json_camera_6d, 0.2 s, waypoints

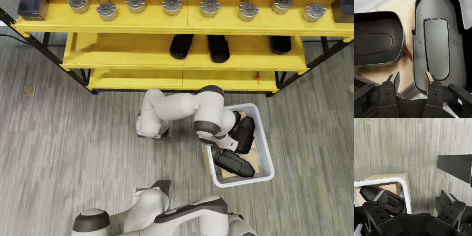R 217 462 854, 0 25 97, -100 2 0, 85. L 354 213 1284, 36 39 85, -47 86 -19, 40. Camera 1648, 0 -23 -97
{"right": {"position": [0.217, 0.462, 0.854], "rotation": [0.019, 0.968, -0.251, -1.000, 0.019, -0.001], "gripper": 0.085}, "left": {"position": [0.354, 0.213, 1.284], "rotation": [0.807, 0.324, -0.493, -0.466, 0.863, -0.195], "gripper": 0.040}}

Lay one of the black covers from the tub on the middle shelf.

{"right": {"position": [0.217, 0.462, 0.854], "rotation": [0.019, 0.968, -0.251, -1.000, 0.019, -0.001], "gripper": 0.085}, "left": {"position": [0.359, 0.219, 1.295], "rotation": [0.810, 0.328, -0.486, -0.465, 0.864, -0.192], "gripper": 0.040}}
